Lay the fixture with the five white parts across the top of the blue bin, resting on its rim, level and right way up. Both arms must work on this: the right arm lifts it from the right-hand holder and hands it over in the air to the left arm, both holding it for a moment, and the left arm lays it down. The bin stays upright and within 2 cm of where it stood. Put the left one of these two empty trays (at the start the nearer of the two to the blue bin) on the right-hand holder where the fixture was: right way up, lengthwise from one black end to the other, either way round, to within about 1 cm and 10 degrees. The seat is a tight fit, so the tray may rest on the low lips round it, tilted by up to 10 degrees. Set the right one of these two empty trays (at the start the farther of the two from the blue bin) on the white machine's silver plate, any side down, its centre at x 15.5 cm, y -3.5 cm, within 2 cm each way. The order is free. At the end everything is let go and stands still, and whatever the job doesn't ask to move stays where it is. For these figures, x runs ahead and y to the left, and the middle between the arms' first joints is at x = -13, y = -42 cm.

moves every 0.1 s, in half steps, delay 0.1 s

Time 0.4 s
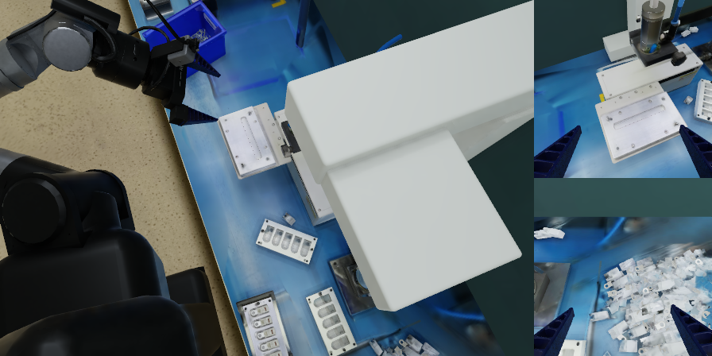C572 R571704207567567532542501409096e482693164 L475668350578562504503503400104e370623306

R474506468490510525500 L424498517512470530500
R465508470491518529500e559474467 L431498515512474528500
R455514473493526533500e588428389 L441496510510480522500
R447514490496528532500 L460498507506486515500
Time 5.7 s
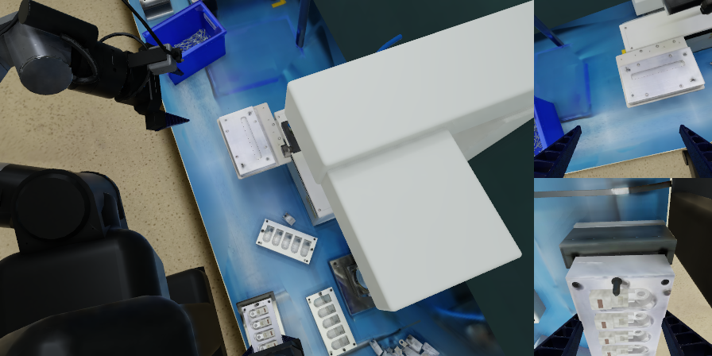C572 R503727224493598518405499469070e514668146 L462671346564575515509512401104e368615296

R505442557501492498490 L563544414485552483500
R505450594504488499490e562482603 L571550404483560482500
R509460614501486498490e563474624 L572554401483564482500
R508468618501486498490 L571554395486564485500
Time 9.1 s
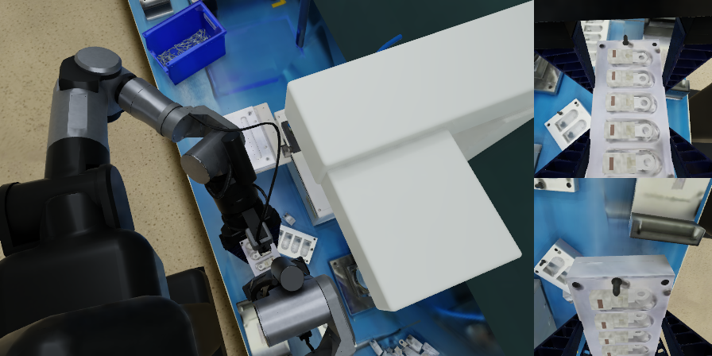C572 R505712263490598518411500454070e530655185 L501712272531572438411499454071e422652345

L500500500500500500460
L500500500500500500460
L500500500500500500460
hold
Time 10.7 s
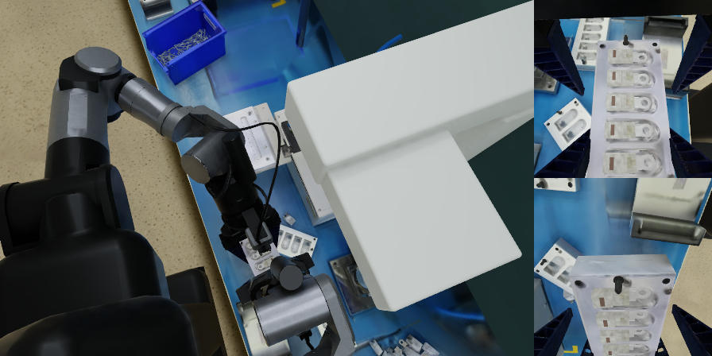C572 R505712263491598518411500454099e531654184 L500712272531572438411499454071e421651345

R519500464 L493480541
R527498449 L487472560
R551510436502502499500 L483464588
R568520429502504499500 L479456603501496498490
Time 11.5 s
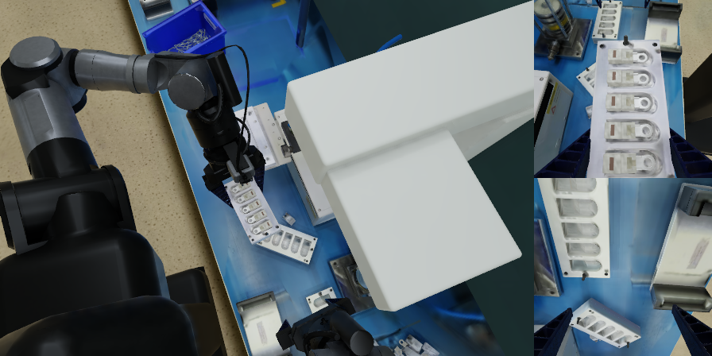C572 R530721239492598519409501458099e529653158 L491696307535571439414499449071e402644340

R575532455500508500500 L457468628499456498490e445556445
R560528463500508500500 L452476627501446498490e444544441
R539518477e492512492 L448488618500436500490
R525510485e493512498 L449494607500432500490
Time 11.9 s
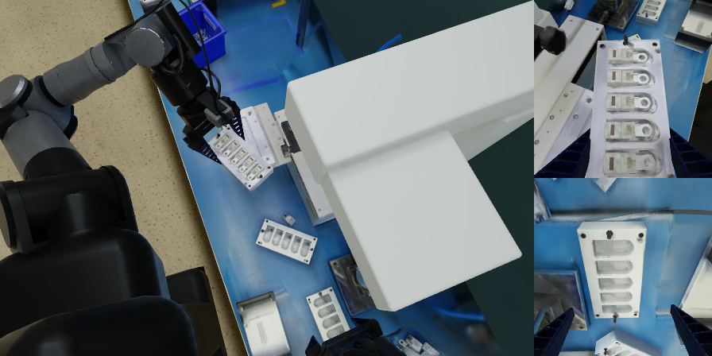C572 R543726231493598519408501462096e527653153 L481691332555571456438500421071e391653328

R511504495 L450502597500432500490
R504502499 L452502590502432499490e459522433
L454504587502432499490e466522437
L457502586502434499490
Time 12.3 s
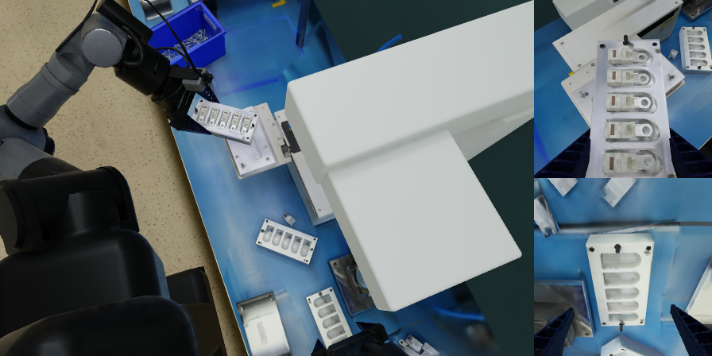C572 R544727230493598519407501462096e527655153 L471692352570571489484500401071e381656315

L457506586502434499490
L460506588502434499490
L463508585502434499490
L469508583502434499490
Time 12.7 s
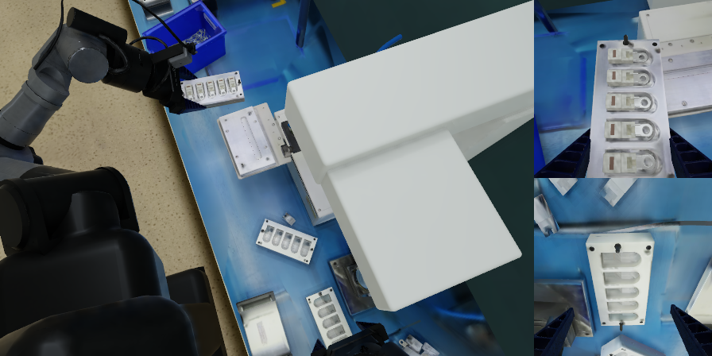C572 R544727230493598519407501462096e527655153 L462694371566571524534500406071e378658307

L473510576502434499490
L477510575502436499490
L482510571501438498490
L484510571502436499490e531520537
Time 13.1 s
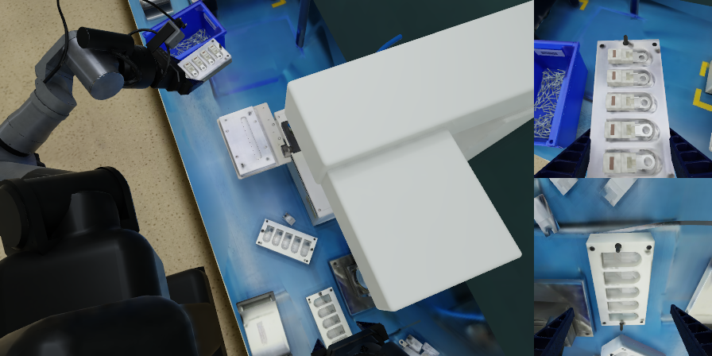C572 R544727230493598519407501462096e527655153 L455697387546571553575500434071e380661308

L489510567502436499490e543524550
L493510564502438499490
L489512565500436500490
L488512568500436500490
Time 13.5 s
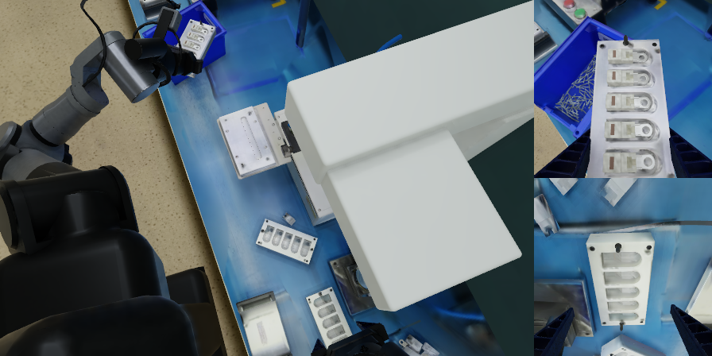C572 R544727230493598519407501462096e527655153 L450699401515571569598500478071e391666318

L488512570502436499490
L486512568502434499490
L486512568500436500490
L486512568501440502490
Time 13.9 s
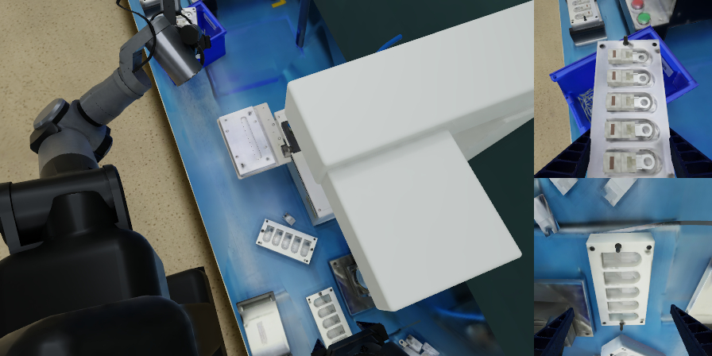C572 R544727230493598519407501462096e527655153 L447703415482571569597499526071e409668331

L485510558501450502490
L487506545500460500490e569468541
L490502532500472500490e545470529
L492498523501484502490
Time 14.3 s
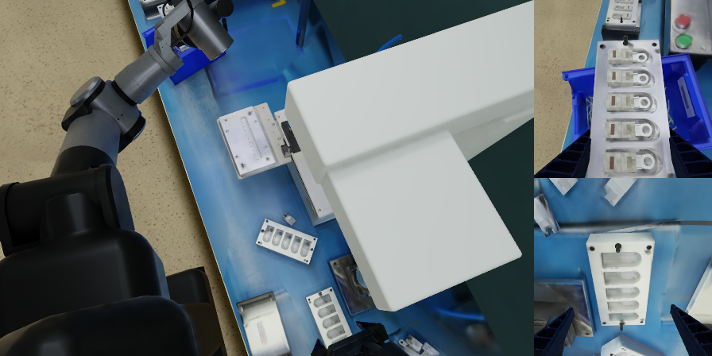C572 R544727230493598519407501462096e527655153 L445705423465571561586499551071e422665339

L495498512501492502490
L498494507
L499492504
L499490504
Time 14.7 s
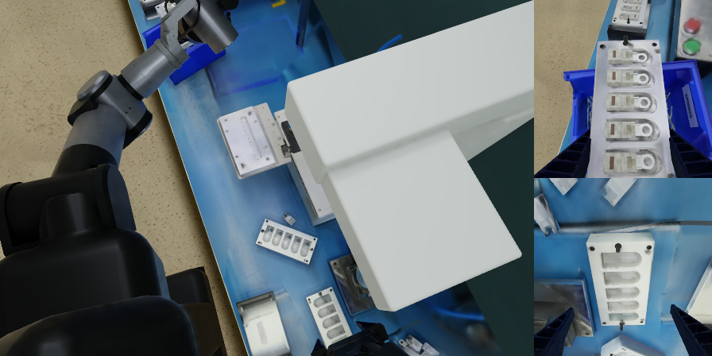C572 R544727230493598519407501462096e527655153 L444706425461571558583500556071e426663341

L499490504
L499492504
L498496501
hold
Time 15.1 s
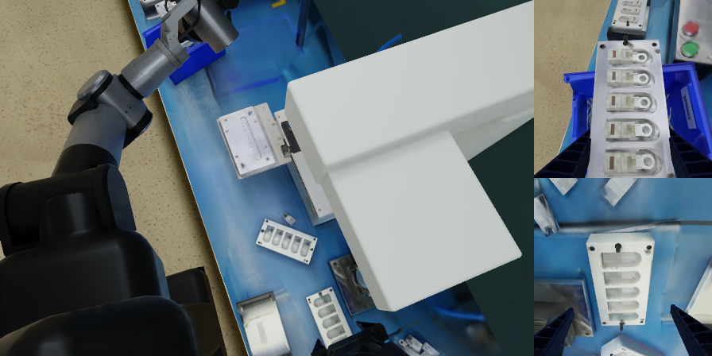C572 R544727230493598519407501462096e526655153 L444705425461571559583500556071e426663341

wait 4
R500510500 L499506502
R501518498 L499514504
R499538498 L502528506500502500490
R499552498 L506538507
R497554497 L504534505
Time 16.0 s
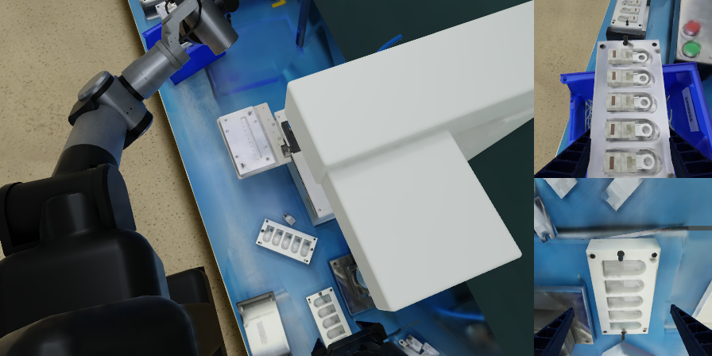C572 R544733230493598519408501462096e525657154 L444709427461570560583499555071e426663340

R499546496 L502526501
R498536499 L502520499
R498528499 L504520499
R500514500498502501460 L504512499500502500530
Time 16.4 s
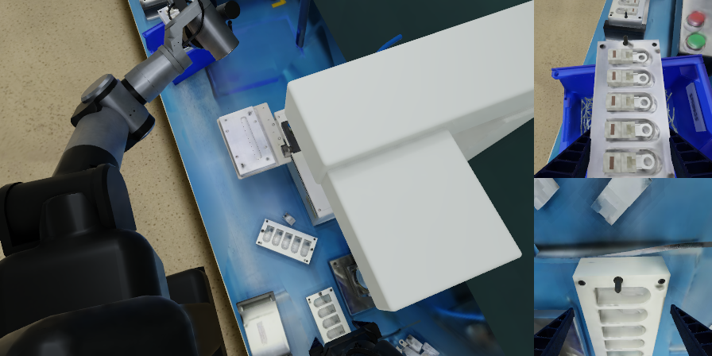C572 R544741230493598519407501462096e524660155 L444713427461570560583499555071e427665340

R500506500498502501460 L504506499500502500530
R500500500500500500460 L502504499500500500526
R500500500500500500460 L499506498498500501507
R500500500500500500460 L501508498
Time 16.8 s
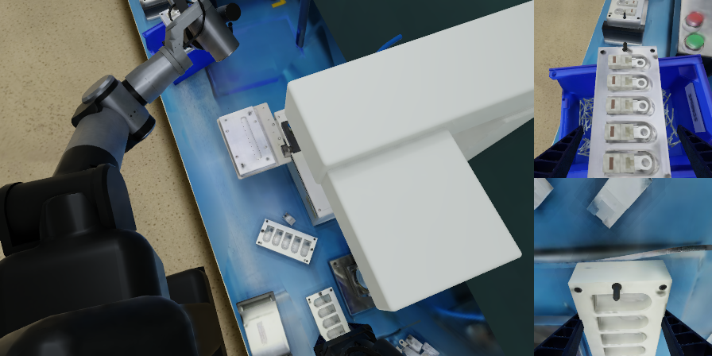C572 R544742230493598519407500463070e524661155 L444712428461569560583499555100e427665339

R500500500500500500460 L503508497
L503506497
L501504498
hold
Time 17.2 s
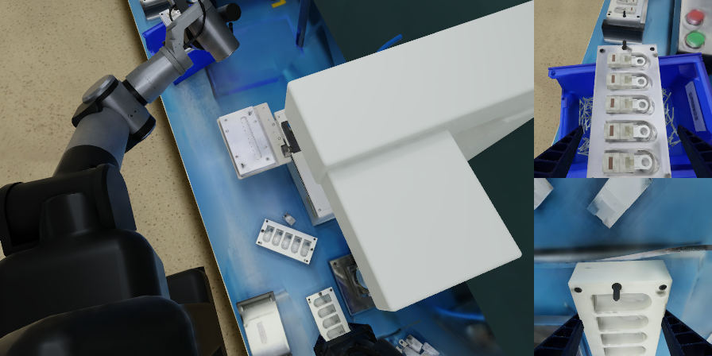C572 R544742230493598519407500463070e524661155 L444713427461570560584500555100e427665339

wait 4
R500492500 L499490498
R500482500 L499480498
R501462502 L500452500
R502446506 L501430498
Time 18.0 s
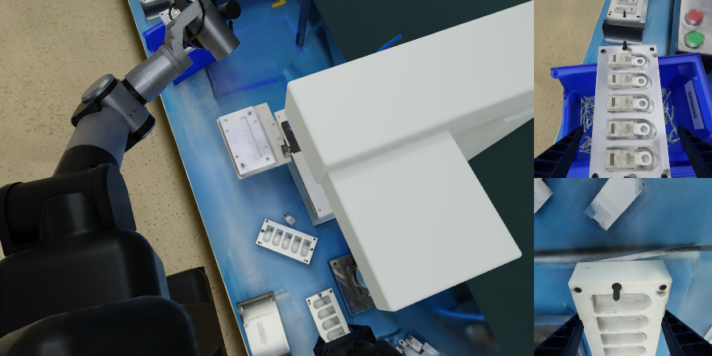C572 R544739229492598518407499463071e525660155 L444709427461571559584500555100e426664340

R484436523504498499490 L518424474500520500500
R463434539502496499490 L531430448496542501500
R434436562502492499490 L535448432494558502500
R419442576504492499490 L536462428494564502500e404486475
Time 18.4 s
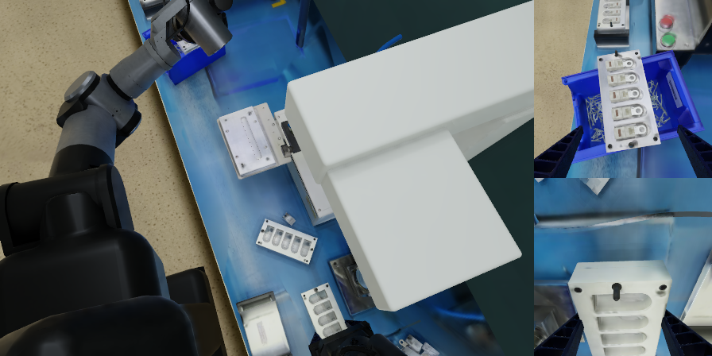C572 R539729234492598518407499463070e526657156 L449698419474572564593502536100e418662339

R406448582504490499490e507518564 L531474425494566502500e403478471
R406452580501490498490e507518577 L532474429497568503500
R410452579502490499490 L532478429495566504500
R418456572502490499490 L533480431492566502500
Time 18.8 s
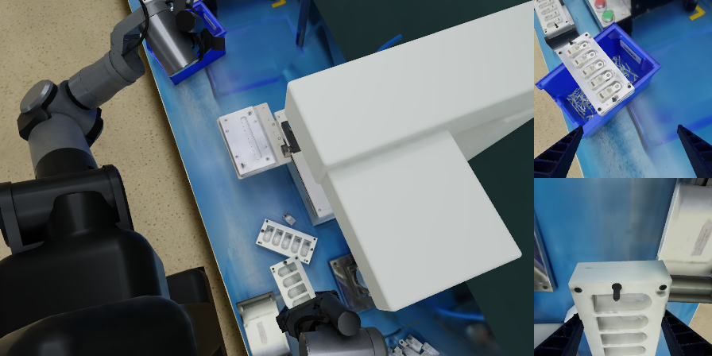C572 R518718251491598518410499457070e528659170 L458693402509577563598504481100e399659332

R435466557501494498490 L533480431494566502500e440472469
R446472546501494498490 L530482429494566500500e444470472
R467480530 L528484422494566502500
R479486520e510476522 L530486419496564499500
